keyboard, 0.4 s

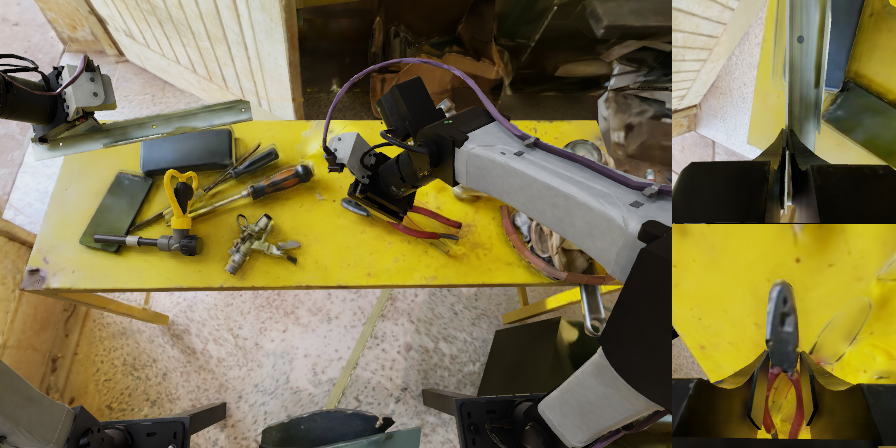R 91 562 264, -42 90 11, 29 2 96, 31. L -394 492 378, 41 81 42, 24 35 -91, 2. Camera 613, 2 92 38, 100 -3 0

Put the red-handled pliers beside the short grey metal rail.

R> a17 r6 w58 e9 x31 L> x2
